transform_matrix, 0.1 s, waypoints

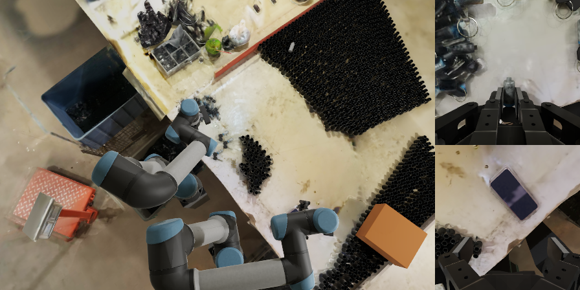R 324 -190 306, -2 -1 -100, -65 -76 2, 85. L 189 429 54, -3 -5 -100, -19 -98 5, 14. Camera 65 11 1457, 13 20 -97, 85 -53 0
right matrix: 0.764 -0.645 -0.017 0.324 -0.645 -0.764 -0.009 -0.190 -0.007 0.018 -1.000 0.306; gripper: 0.085
left matrix: 0.980 -0.194 -0.033 0.189 -0.196 -0.979 -0.047 0.429 -0.023 0.053 -0.998 0.054; gripper: 0.014

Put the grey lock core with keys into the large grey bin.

left matrix: 0.982 -0.185 -0.047 0.109 -0.189 -0.978 -0.093 0.481 -0.028 0.100 -0.995 0.063; gripper: 0.000
